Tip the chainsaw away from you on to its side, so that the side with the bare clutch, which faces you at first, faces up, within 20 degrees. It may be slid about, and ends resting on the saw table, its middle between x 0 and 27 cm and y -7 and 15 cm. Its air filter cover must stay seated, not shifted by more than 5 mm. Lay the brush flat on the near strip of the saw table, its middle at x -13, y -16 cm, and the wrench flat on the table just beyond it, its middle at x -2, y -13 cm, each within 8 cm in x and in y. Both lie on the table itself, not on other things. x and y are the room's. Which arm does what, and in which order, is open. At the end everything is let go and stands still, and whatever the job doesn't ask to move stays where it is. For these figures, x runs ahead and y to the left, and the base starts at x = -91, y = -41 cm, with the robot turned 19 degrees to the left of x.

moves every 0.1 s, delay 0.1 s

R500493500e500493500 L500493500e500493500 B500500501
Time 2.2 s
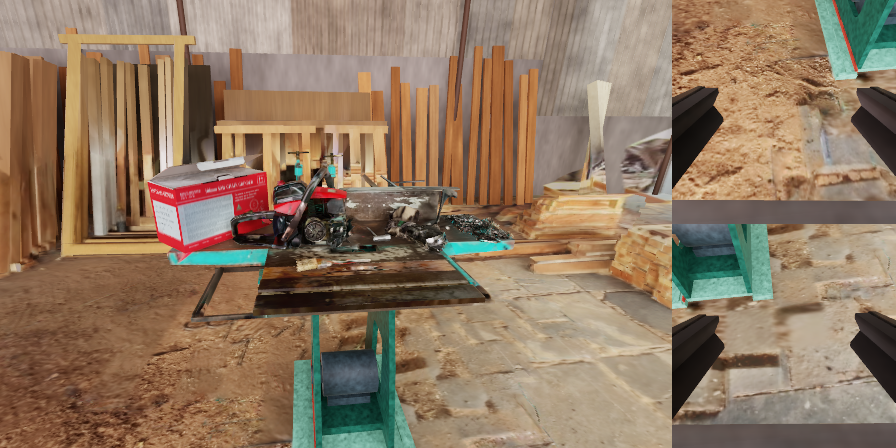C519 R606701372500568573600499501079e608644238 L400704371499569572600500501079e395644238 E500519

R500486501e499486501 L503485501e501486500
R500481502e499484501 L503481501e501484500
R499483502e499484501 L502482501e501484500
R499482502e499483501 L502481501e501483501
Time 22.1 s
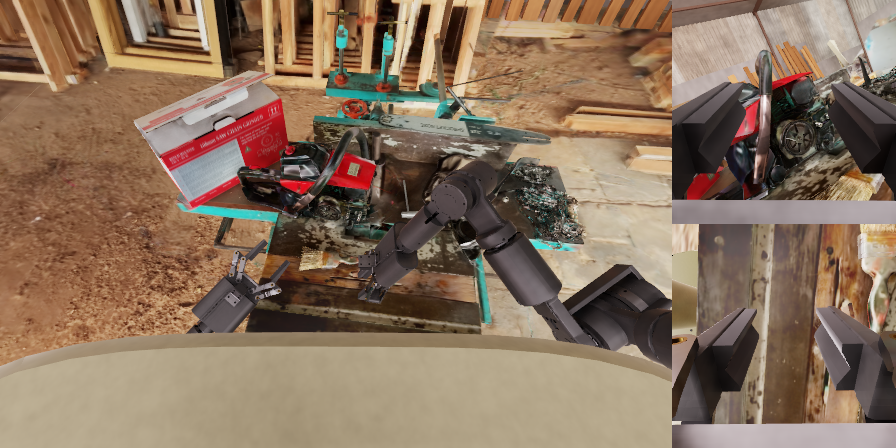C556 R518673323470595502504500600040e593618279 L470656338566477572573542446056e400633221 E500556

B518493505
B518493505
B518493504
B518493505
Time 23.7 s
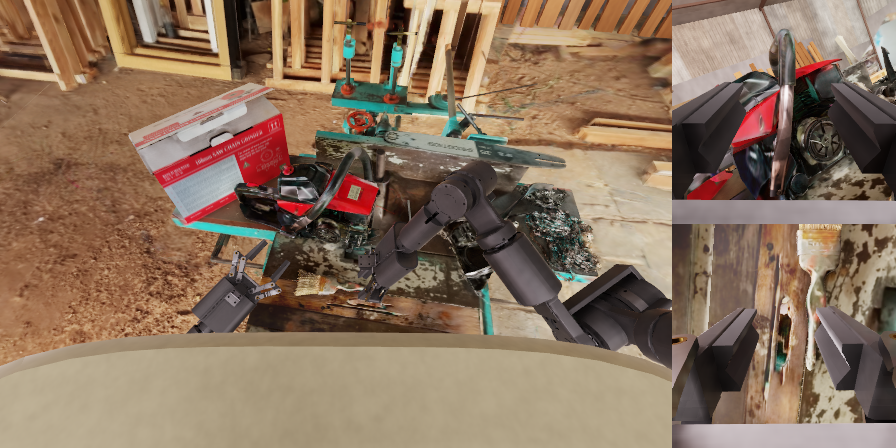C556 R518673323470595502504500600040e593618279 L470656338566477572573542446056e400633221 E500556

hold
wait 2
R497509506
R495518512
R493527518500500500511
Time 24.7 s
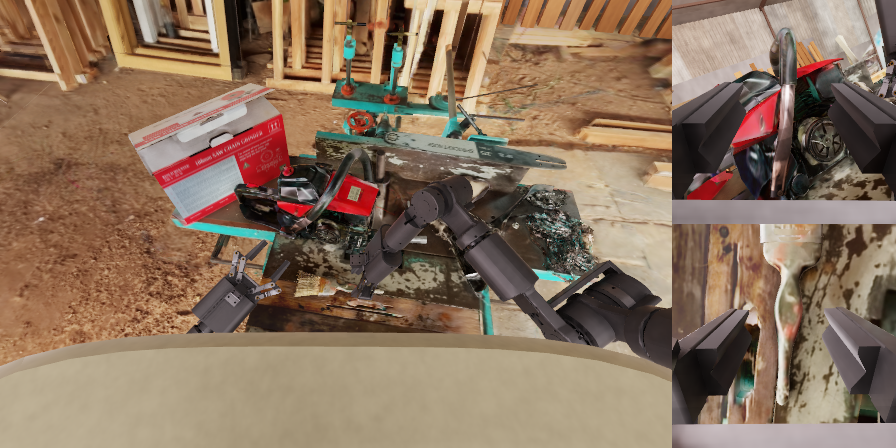C556 R514690331470595501504500600050e588616280 L470656338566477572573542446056e400633221 E500556

R494518500
R497508500
hold
hold
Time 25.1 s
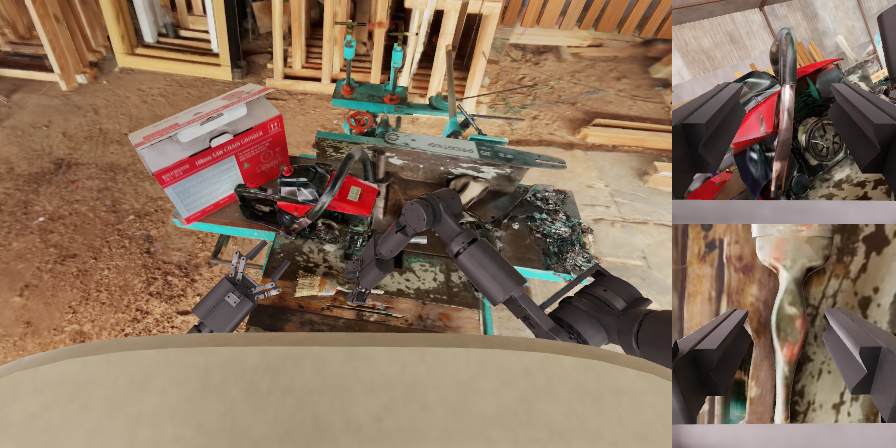C556 R512697332470595500504501600050e585617279 L470656338566477572573542446056e400633221 E500556

hold
R499500500500500500494
R499500500500500500494
R500500500500500500489
R501500500500500500489
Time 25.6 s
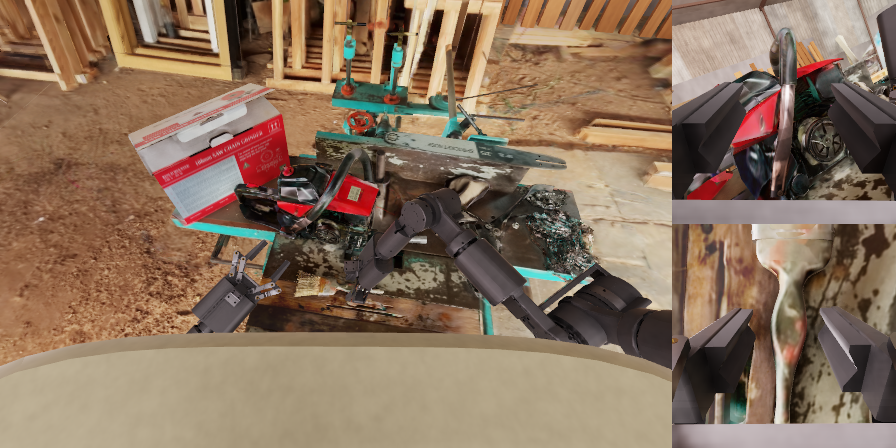C556 R511697332470595501504501600043e585617279 L470656338566477572573542446056e400633221 E500556

R500499500500500500489
R499499500500500500489
R500500500500500500489
R500500500500500500489
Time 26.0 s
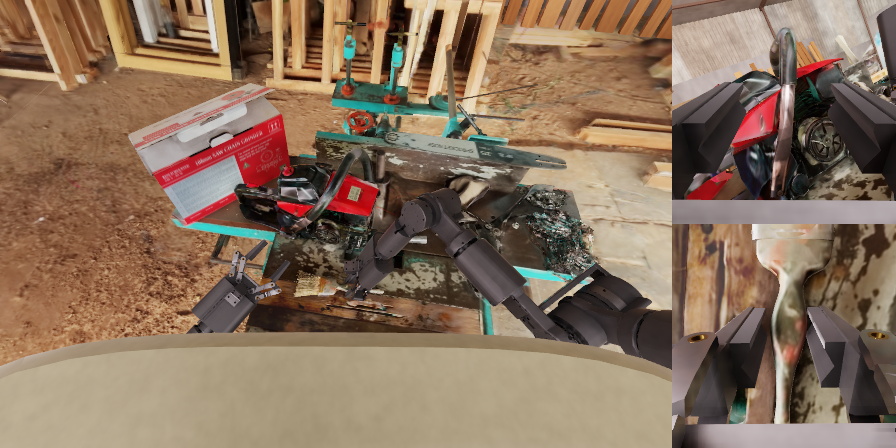C556 R511697332470595501504501600025e585617279 L470656338566477572573542446056e400633221 E500556

R500499500500500500489
R500499500500500500494
R500500500500500500494
R500489500500500500494
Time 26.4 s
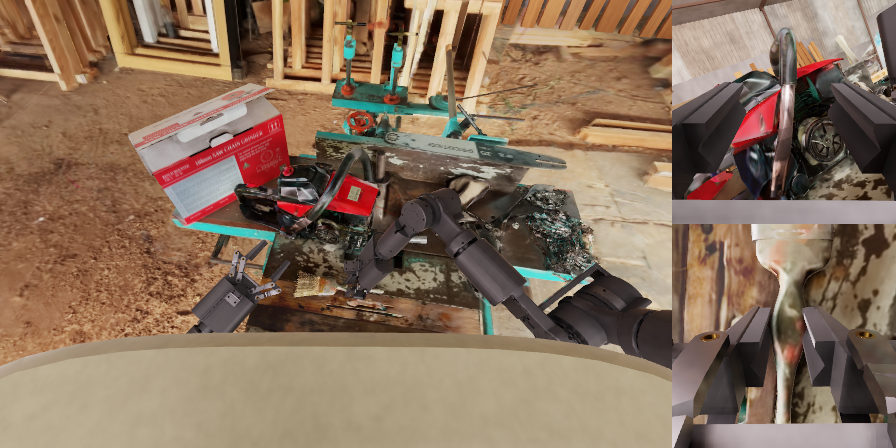C556 R511697332470595501504501600021e585617279 L470656338566477572573542446056e400633221 E500556

R500477500500500500504
R497474487501502500500
R496474474501503500500
R494487461500503500500
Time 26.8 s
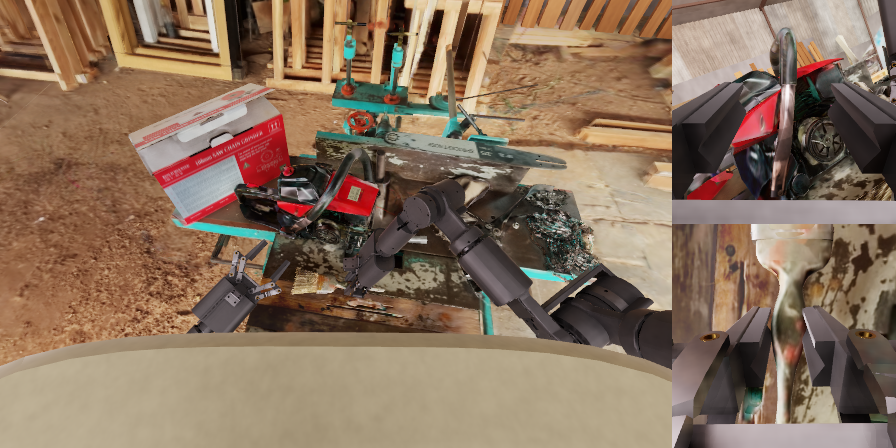C556 R510688328470595502506500600021e586618277 L470656338566477572573542446056e400633221 E500556

R493498455500505500500
R492501451500505500500
R492501452500504500500
R492501452500504500500
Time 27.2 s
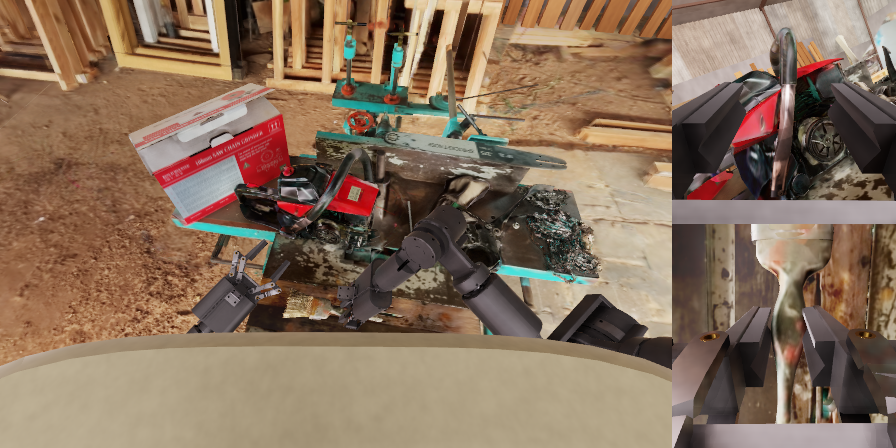C556 R507686309470595505514499599021e587624266 L470656338566477572573542446056e400633221 E500556

R492500452500505500500
R492503453500505500500
R492506454500504500500
R495517472
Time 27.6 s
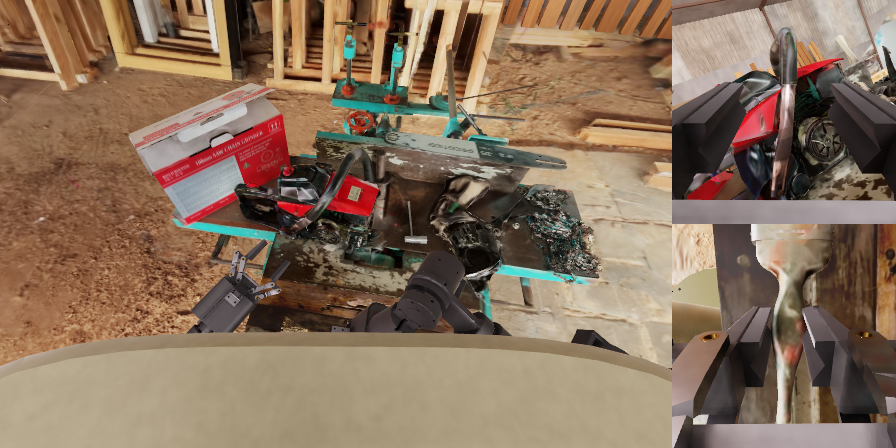C556 R503687288471595507521499598021e587629254 L470656338566477572573542446056e400633221 E500556

R498528491
R500523498
R500515499
R500507500
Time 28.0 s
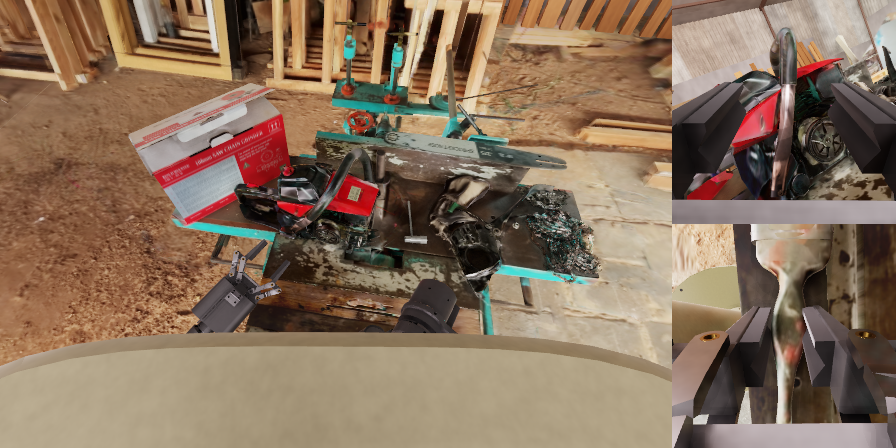C556 R502696284470595507522500597021e589631247 L470656338566477572573542446056e400633221 E500556

hold
R500500500500501500522
R500500500500501500522
R500499500500500500517
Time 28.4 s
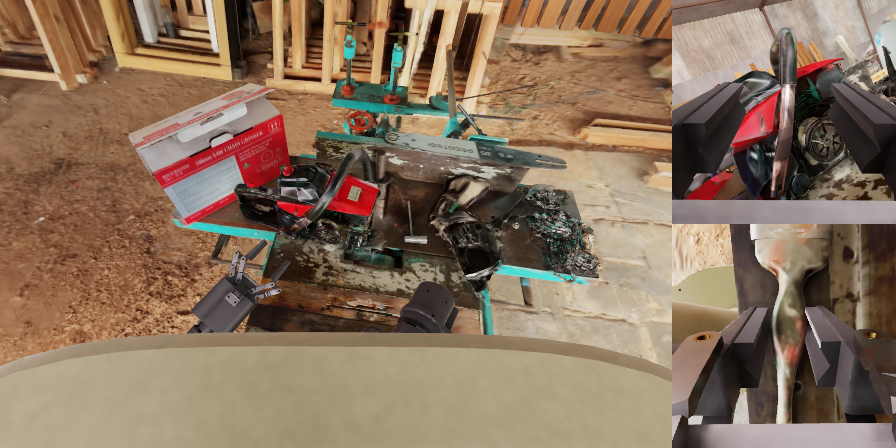C556 R502697283471595507523500597032e589631247 L470656338566477572573542446056e400633221 E500556

hold
hold
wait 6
R500487500
R500474500
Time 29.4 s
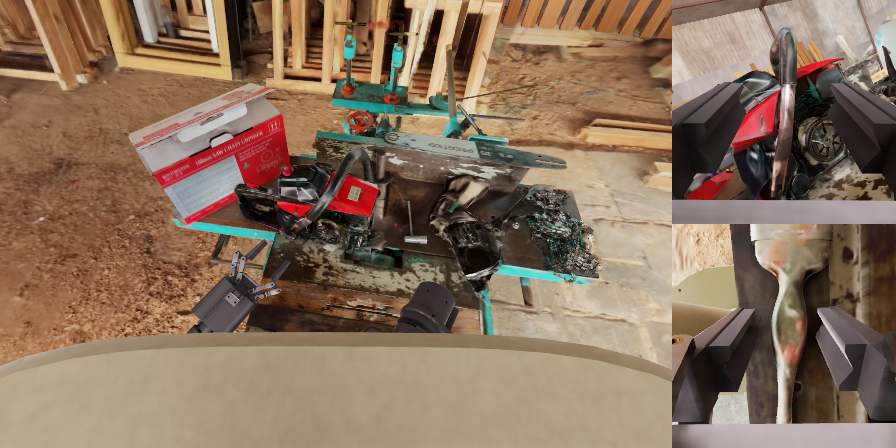C556 R502696283471595507523499597042e589631247 L470656338566477572573542446056e400633221 E500556

R505462506
R510454512500499500500
R523468531500498499500
R535484546500497499500
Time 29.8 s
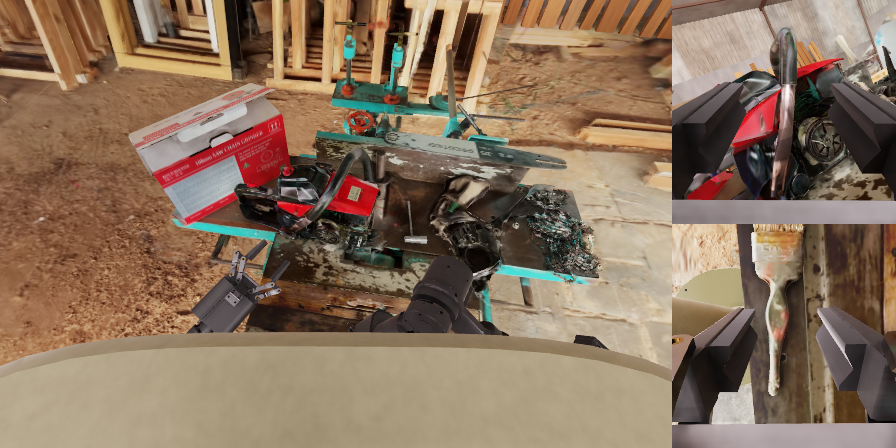C556 R506680288471595507522500598042e588629254 L470656338566477572573542446056e400633221 E500556

R540490552500497498500e528488540
R540492552500497498500e529485539
R541492553500496499500
R542493552500497499500
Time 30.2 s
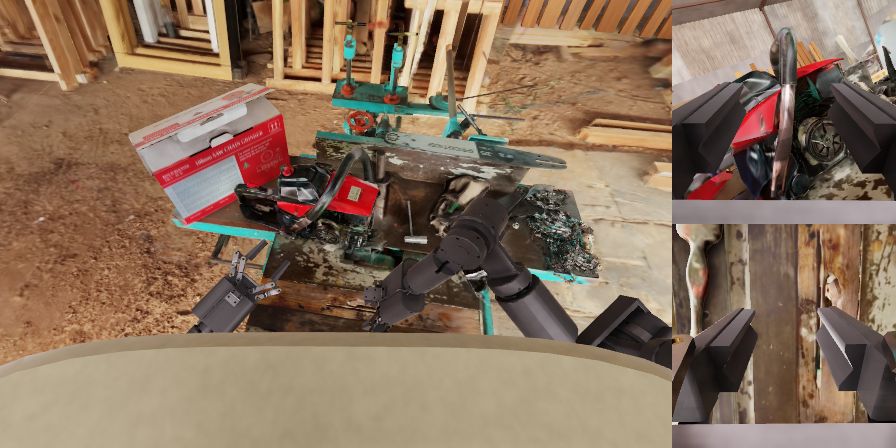C556 R522676309472596505516499599042e598624269 L470656338566477572573542446056e400633221 E500556

R541495552500497499500
R541496552499497499500
R541498552499498498500
R541500553500497498500
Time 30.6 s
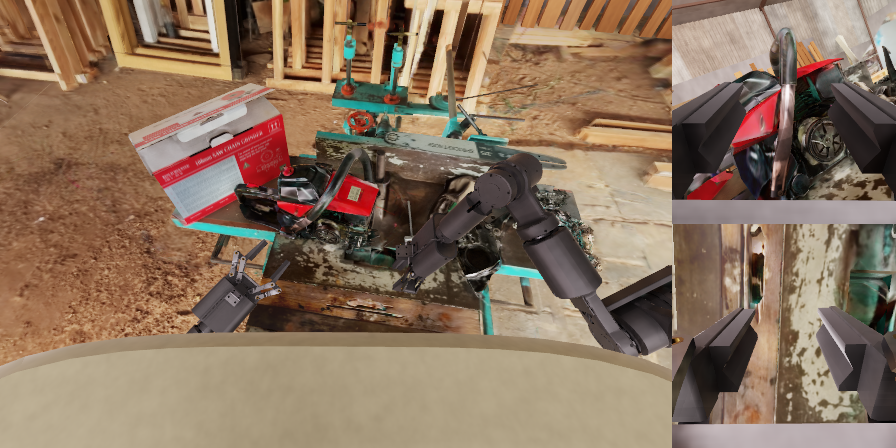C556 R541674331474597502510500600042e607616281 L470656338566477572573542446056e400633221 E500556

R541503553500497499500
R540504552500498499500
R538504549500498499500
R536504546500498499500
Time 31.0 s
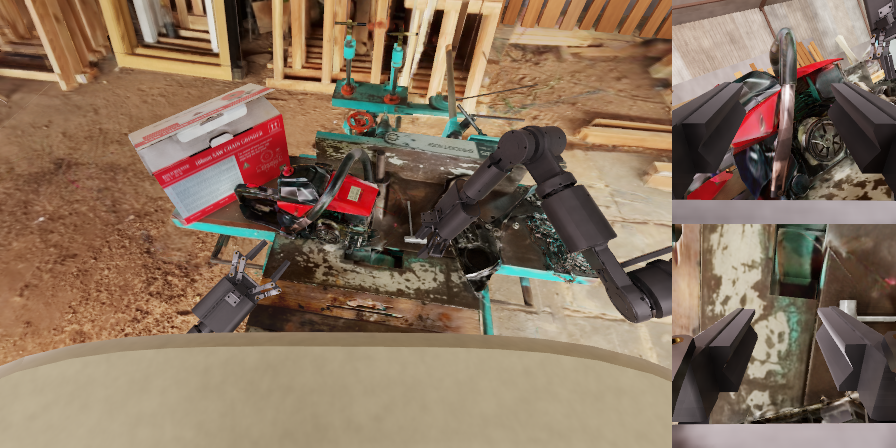C556 R559676354476597501504500600042e611606292 L470656338566477572573542446056e400633221 E500556

R527503536500498499500
R519501527
R509500513
R501499503
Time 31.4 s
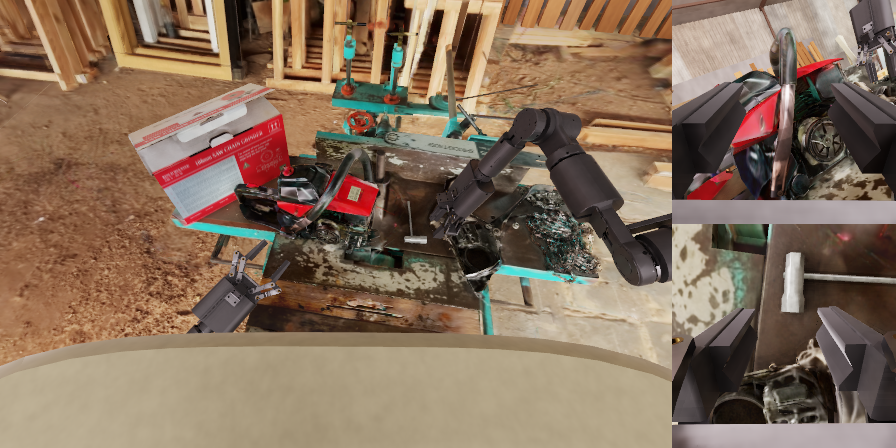C556 R570678367477597500502500600042e609596300 L470656338566477572573542446056e400633221 E500556

hold
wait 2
R497512500 L507498511
R493525500500502500500 L515497522
R490533500 L523494533
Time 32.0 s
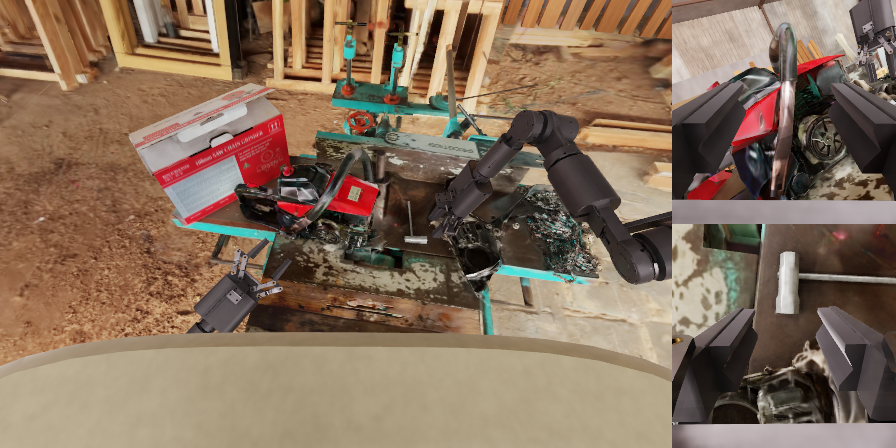C556 R569681368477597501503500600042e608596300 L471656341566478572573542446056e401634224 E500556

R489537500500502500500 L529492541
R491529500 L529490539
R493522500 L527489534
R496511500 L521491525
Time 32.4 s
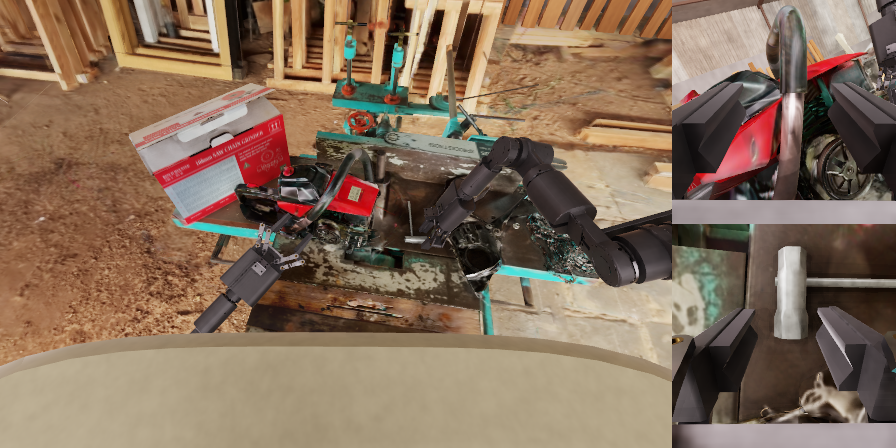C556 R565695368477597501505500600042e602597300 L484653356566478571573542446056e408634237 E500556

L516493518
L508496509
L502497503e496500505
Le495500503
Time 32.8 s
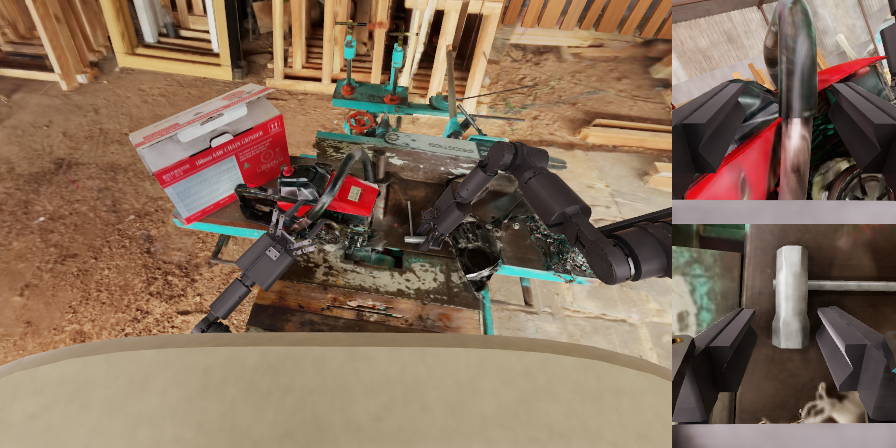C556 R565697368477597501505500600042e601596300 L490651362566477571573542446056e412634244 E500556

hold
hold
hold
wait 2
R500500500500500500494 L500500500500499499460
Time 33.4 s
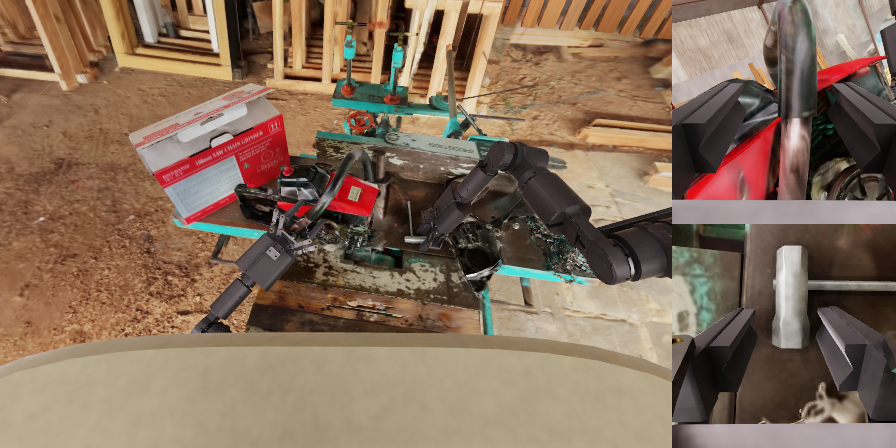C556 R565697368477597501505500600042e601596300 L490651363566478572573542446056e411634244 E500556

R500500500500500500494 L500500500500499499460
R500499500500500500489 L500499500500500500460
R500499500500500500489 L498499501501500500477
R500500500500500500489 L499499500501500501477
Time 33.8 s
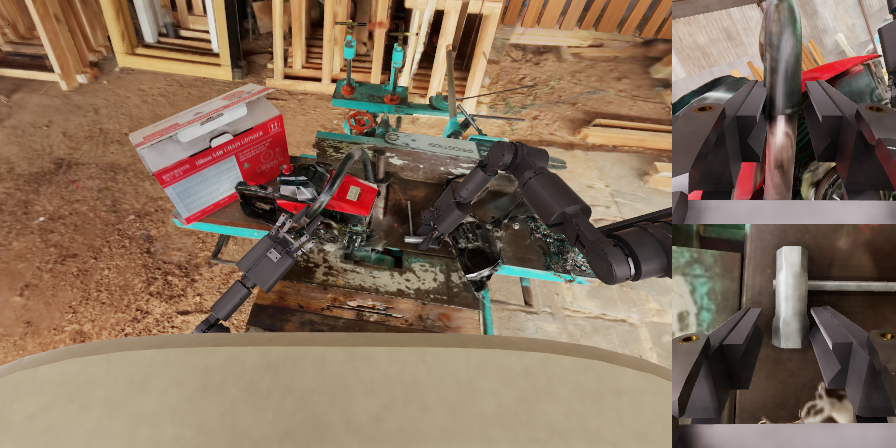C556 R565697368477597501505500600030e601596300 L490652362566478572573541445023e411634244 E500556

R500500500500500500489 L500498501501499501477
R501500500500500500489
R500500500500500500494
R500500500500500500494
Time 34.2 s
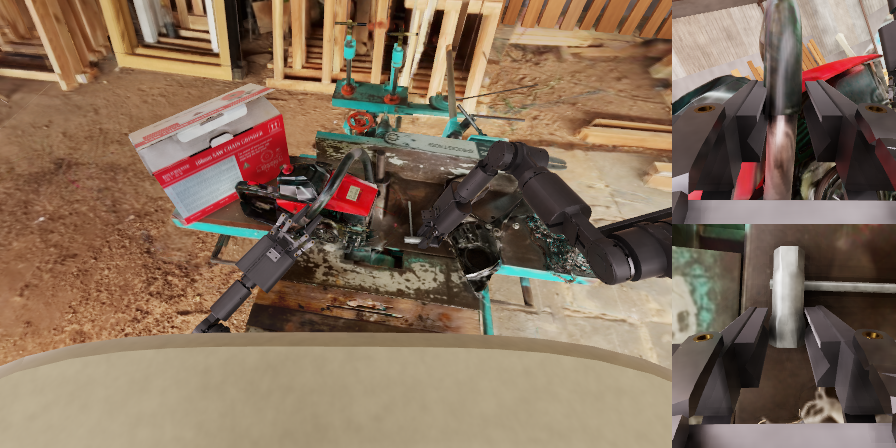C556 R565697368477597501505500600025e601597300 L490652362566478572573540445023e411634244 E500556

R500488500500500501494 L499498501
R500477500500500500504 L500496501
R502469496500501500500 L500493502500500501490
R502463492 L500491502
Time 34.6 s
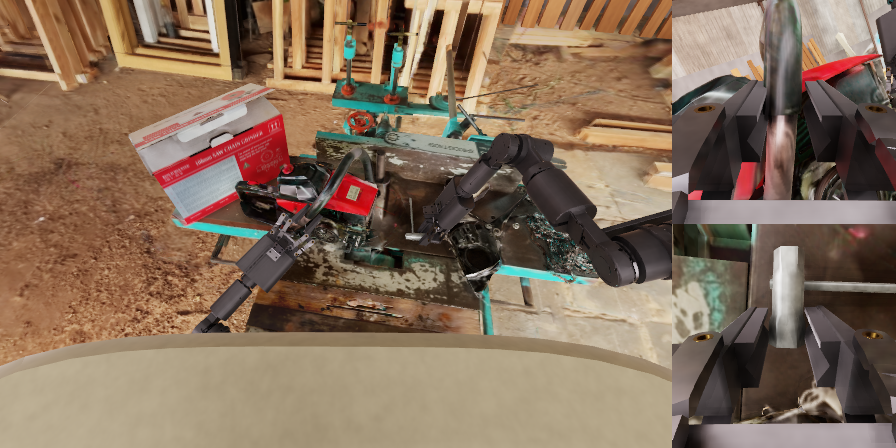C556 R564690368476597501506500600025e604598299 L490652362566479572573540444023e411634243 E500556

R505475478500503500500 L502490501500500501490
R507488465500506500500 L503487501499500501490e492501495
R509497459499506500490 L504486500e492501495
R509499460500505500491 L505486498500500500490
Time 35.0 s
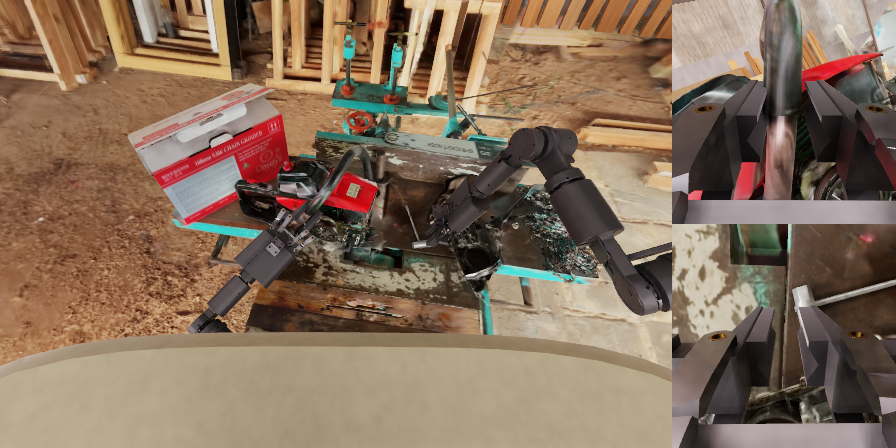C556 R566680357476597503513500599015e614605291 L490651364566484573573539443023e409634241 E500556

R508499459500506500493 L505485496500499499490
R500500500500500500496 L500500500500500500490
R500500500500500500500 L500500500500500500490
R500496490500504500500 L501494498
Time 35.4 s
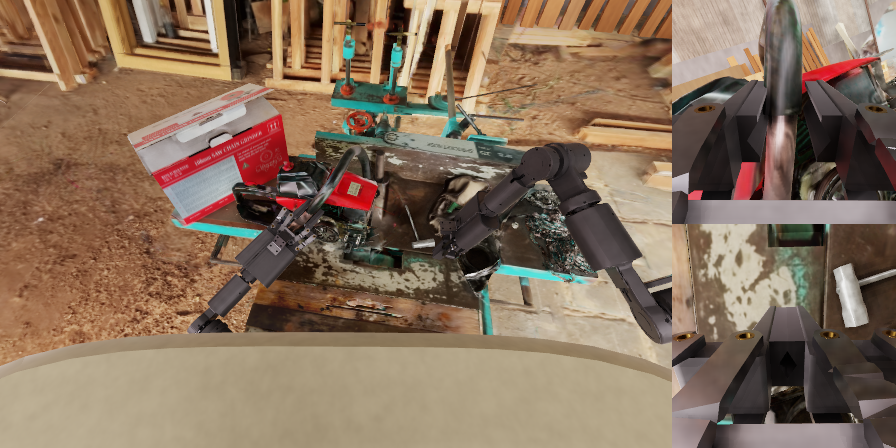C556 R568680348476597504518500598000e620611284 L491649363566485574573537443023e409635239 E500556

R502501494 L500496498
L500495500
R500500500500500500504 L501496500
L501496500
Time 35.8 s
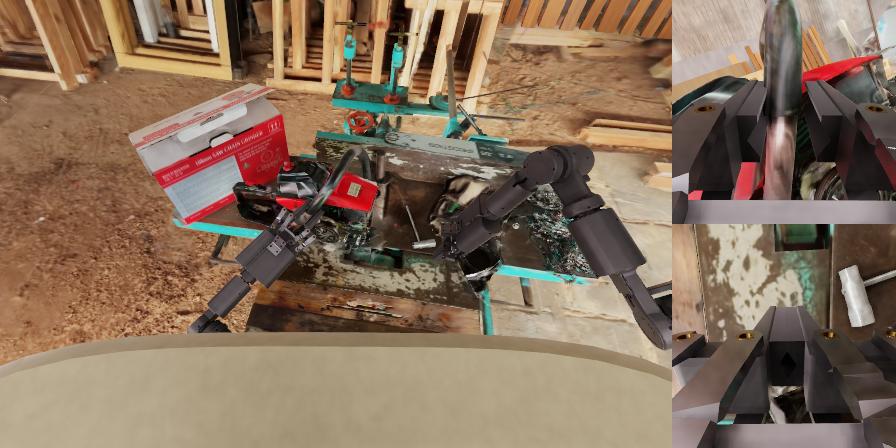C556 R568680346477597504519500598000e620612283 L491649363565486574573538443023e409635238 E500556

R502502508501495500540 L500495500
R504505517501491500540 L500496500
R506508527500488500533 L500497500
R507510534500484500514 L500498500
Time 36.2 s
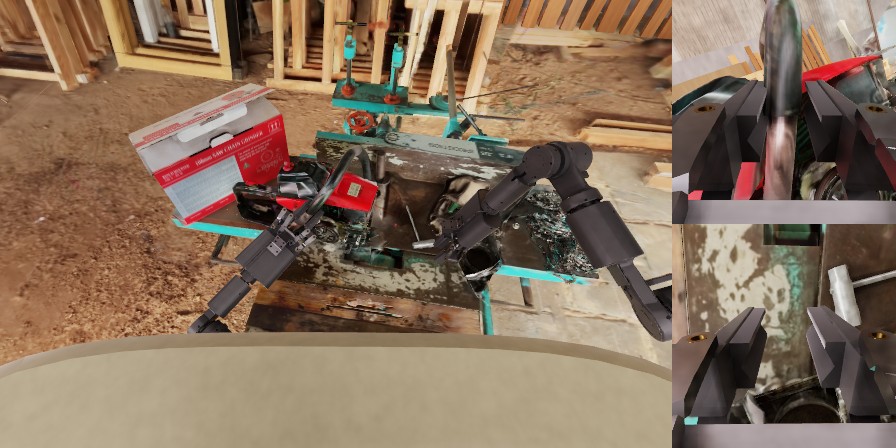C556 R570682351476597502509500600034e619608286 L490649363565486574573538443023e409635238 E500556

R506512536500484500500
R506513536500484500500 L501498500
R500518521500491500500 L501498500
R493524506
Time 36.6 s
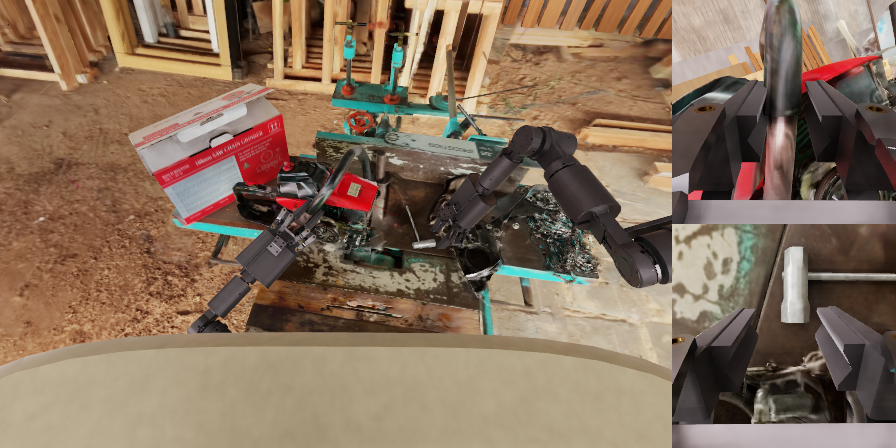C556 R573688365476597497485500599041e609596299 L491649363565486574573538443023e409635238 E500556

R493523500
R494518499
R496509500
hold
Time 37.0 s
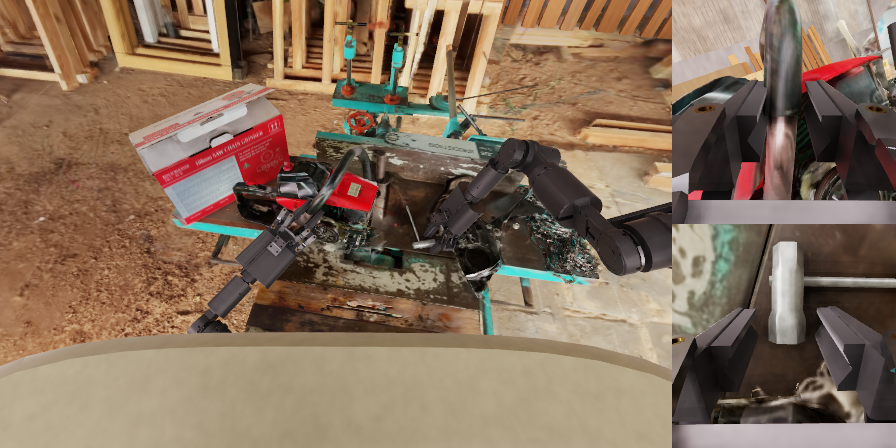C556 R571697365477597496485500599041e603593302 L491649363565486574573538443023e409635238 E500556

hold
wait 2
R500500499500500500494
R500500500500500500494
R501500500500500500489
